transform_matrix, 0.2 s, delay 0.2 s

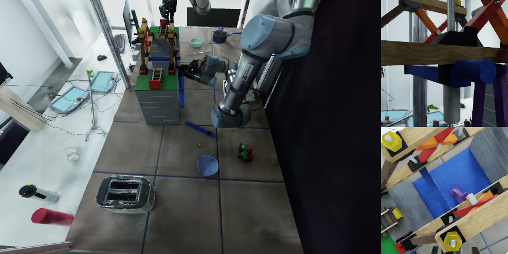R 548 77 587, 0 0 -100, -47 -88 0, 42. L 539 81 278, 90 -44 2, -44 -90 0, 31. Camera 384 1118 1019, 2 -57 -82, -100 -5 1
right matrix: 0.880 -0.474 0.000 0.548 -0.474 -0.880 -0.001 0.077 0.000 0.001 -1.000 0.587; gripper: 0.042
left matrix: -0.015 -0.441 0.897 0.539 0.008 -0.897 -0.441 0.081 1.000 0.001 0.017 0.278; gripper: 0.031

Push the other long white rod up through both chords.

right matrix: 0.880 -0.475 0.001 0.549 -0.475 -0.880 -0.001 0.077 0.001 0.001 -1.000 0.594
left matrix: -0.014 -0.442 0.897 0.538 0.005 -0.897 -0.442 0.081 1.000 -0.002 0.015 0.273; gripper: 0.032
